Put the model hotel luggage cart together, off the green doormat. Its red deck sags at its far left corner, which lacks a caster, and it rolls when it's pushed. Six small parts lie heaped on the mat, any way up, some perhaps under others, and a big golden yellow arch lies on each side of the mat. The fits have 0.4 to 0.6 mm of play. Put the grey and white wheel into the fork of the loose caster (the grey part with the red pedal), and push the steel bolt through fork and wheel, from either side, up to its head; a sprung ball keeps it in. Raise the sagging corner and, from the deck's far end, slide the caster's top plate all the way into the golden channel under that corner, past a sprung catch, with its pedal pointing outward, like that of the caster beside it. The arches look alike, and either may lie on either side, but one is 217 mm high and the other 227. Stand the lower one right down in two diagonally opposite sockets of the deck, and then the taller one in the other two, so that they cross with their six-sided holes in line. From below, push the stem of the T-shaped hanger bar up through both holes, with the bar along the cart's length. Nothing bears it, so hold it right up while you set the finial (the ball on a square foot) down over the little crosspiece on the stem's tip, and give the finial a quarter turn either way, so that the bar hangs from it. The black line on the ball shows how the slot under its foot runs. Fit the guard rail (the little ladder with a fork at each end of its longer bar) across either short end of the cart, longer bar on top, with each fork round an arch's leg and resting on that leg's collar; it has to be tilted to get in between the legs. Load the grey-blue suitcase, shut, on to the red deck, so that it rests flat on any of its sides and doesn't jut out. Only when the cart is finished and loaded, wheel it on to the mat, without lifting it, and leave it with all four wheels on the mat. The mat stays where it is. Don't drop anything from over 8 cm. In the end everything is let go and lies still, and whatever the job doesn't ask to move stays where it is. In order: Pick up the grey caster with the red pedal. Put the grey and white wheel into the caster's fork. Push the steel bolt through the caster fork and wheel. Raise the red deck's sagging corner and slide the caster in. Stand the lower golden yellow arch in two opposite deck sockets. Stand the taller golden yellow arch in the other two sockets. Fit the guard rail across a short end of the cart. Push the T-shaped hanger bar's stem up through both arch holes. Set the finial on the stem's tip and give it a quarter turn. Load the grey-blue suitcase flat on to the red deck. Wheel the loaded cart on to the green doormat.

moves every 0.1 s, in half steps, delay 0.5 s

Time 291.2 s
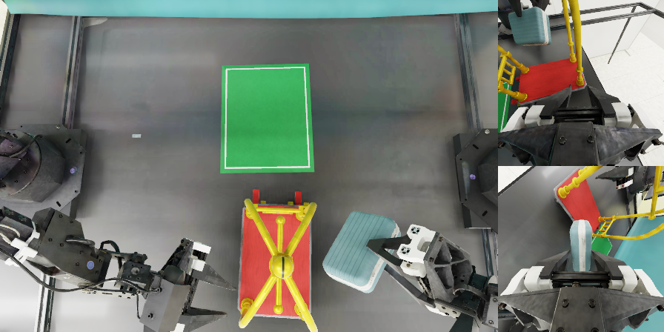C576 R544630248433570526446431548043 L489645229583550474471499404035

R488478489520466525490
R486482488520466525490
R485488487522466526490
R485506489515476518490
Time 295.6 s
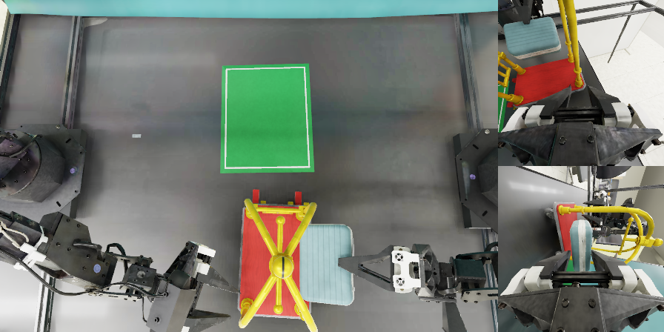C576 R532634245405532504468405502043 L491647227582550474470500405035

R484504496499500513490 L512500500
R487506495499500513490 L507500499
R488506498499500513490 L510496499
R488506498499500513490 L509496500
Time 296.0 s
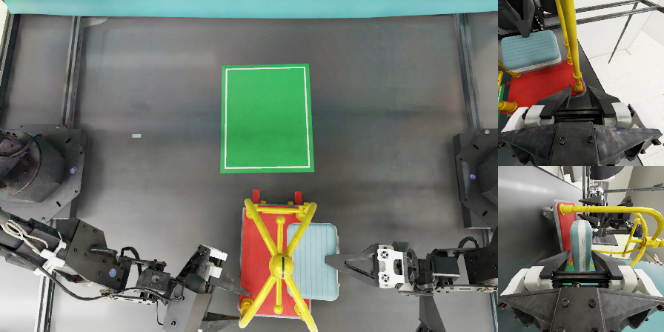C576 R528639246403523503477403500043 L495650226582550474470500405035

R489506499499502511490 L509498500
R491502500498502508490 L504500500
R494496499499502506490 L504498500
R495492497
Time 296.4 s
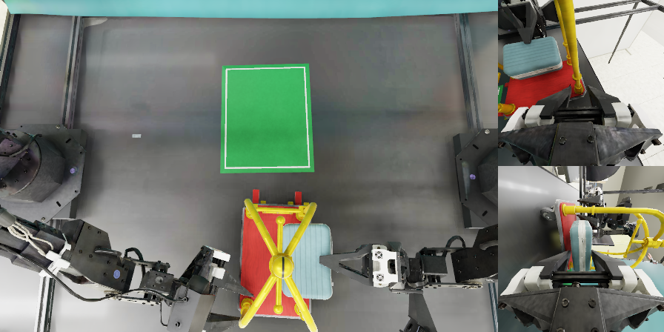C576 R526642245401515502484401499043 L496650226582550474470500405035

R495492497
R497492498
R497492498
R497494498
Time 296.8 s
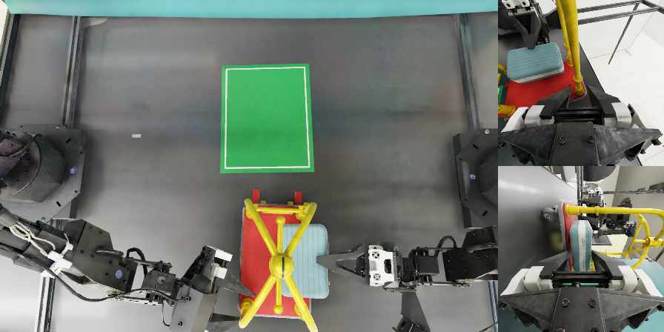C576 R525644245401512503488401499043 L497650226583550474470499405035

R498496499
R500496500
hold
L500498500500500500464
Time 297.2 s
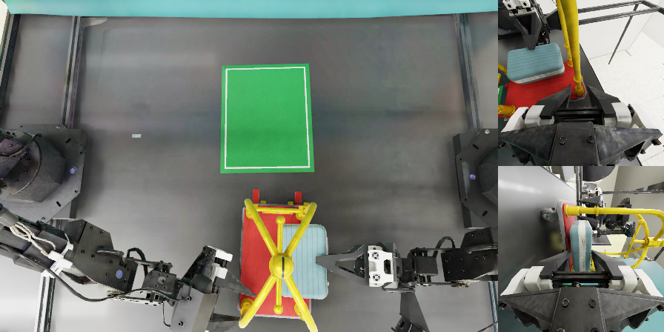C576 R525644245401511503489401499043 L497650226583550474470499405035

L500500500500500500464
L500500500500500500478
L498500499500500500486
L498500499500500500486
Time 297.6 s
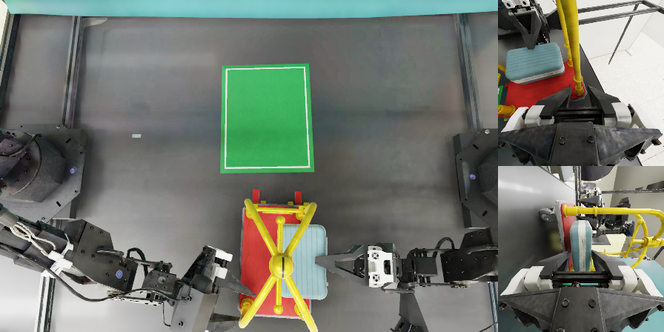C576 R524644245401510503490401500043 L497650226583550474470499405035

L498500499500500500486
hold
hold
hold
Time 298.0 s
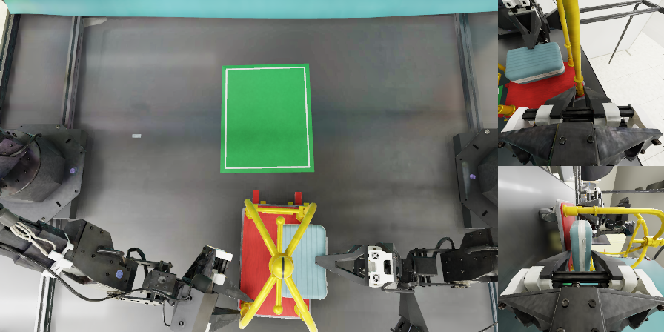C576 R524643245401510503490400500043 L497650226583550474470499404015

hold
R500504500
R502508497
R501514498
R501520498
R500516496
R500510496
R498508495
R498506495
R498506495
R500506496
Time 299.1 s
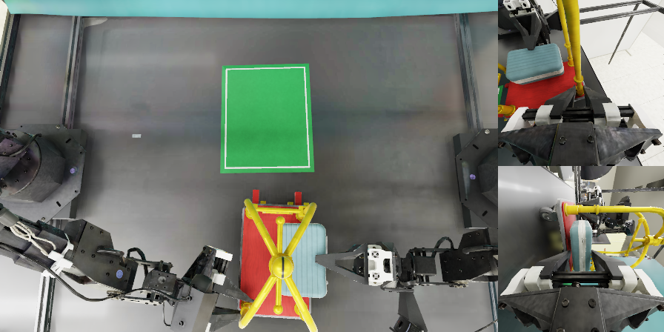C576 R525645246401510504490400500043 L497650226583550474471499404015

R500506496
R500502496
R500502496
hold
hold
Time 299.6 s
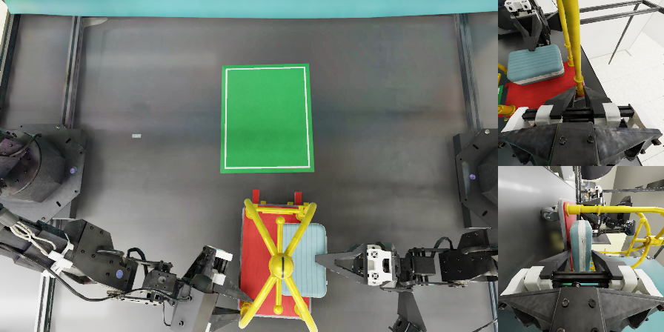C576 R524645246401510504490400500043 L497650226583550474471499404015

R500502500500498500521
R500502500501498498521
R499502502501500498519
R500500504
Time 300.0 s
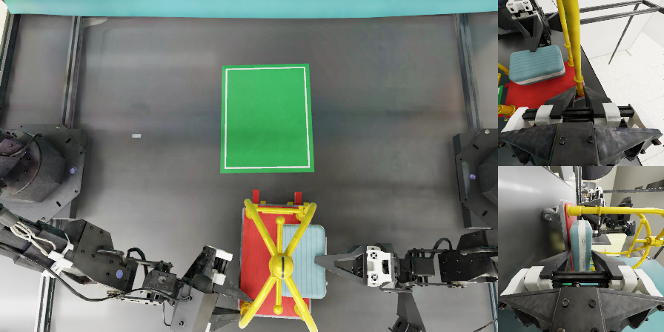C576 R524645245401510504490400500043 L497650226583550474471499404015

hold
hold
hold
hold
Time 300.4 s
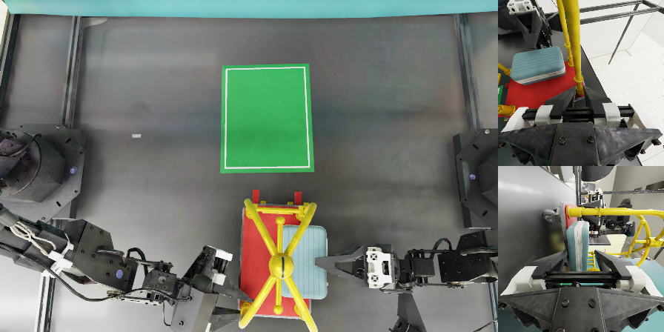C576 R524646245401510503490400500061 L497650226583550474471499404015

hold
hold
hold
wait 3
R521500500
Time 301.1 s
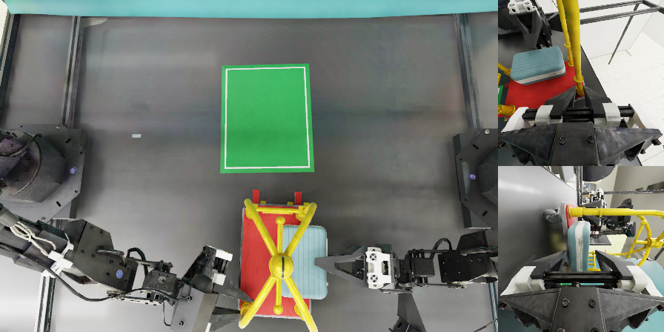C576 R524646245401510503490401500063 L497650226583550474471499404015

R542500499
R541478496
R529458493
R501458498499500502500
R484470500
R472488500
R461496501
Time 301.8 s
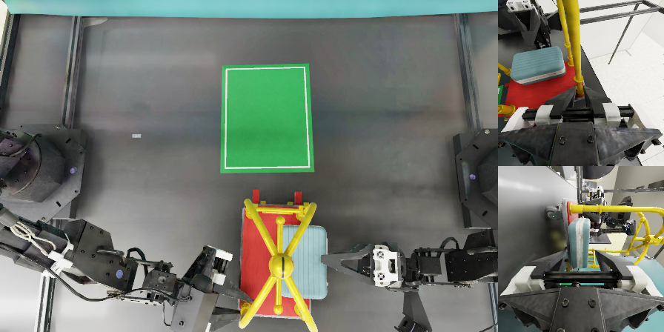C576 R528645245401511504489401499063 L497650226583550474471499404015

R459498500
R463500497
R470504497
R480504495
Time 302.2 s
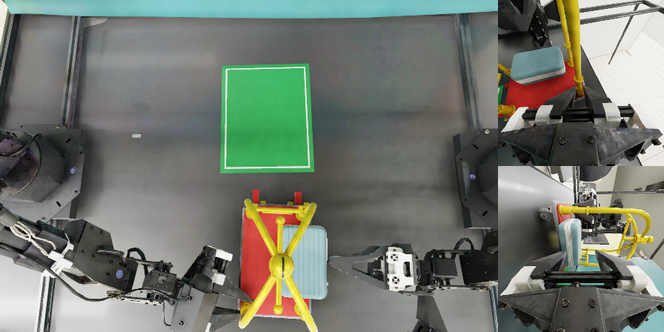C576 R529639245401510503490401499063 L497650226583550474471499404015

R482506495
R480506495
R478504494
R477506496
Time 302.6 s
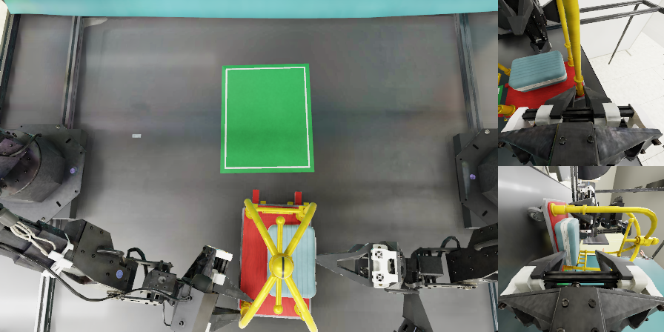C576 R523638246401510504490400500063 L497650226583550474471499404015

R479504497
R483504497
R490504497
R493506496
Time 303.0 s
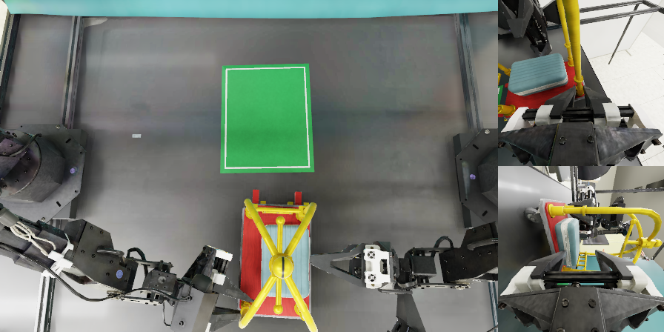C576 R521638246401510503490400500063 L497650226583550474471499404015

R494506494
R494504494
R494504494
R495502497
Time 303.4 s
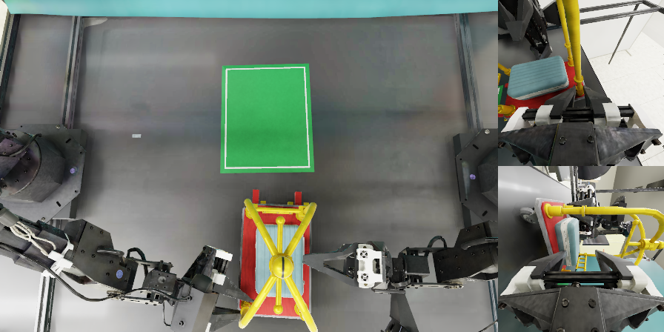C576 R519638246401510504490401500063 L497650226583550474471499404015

R497502498
hold
hold
hold
hold
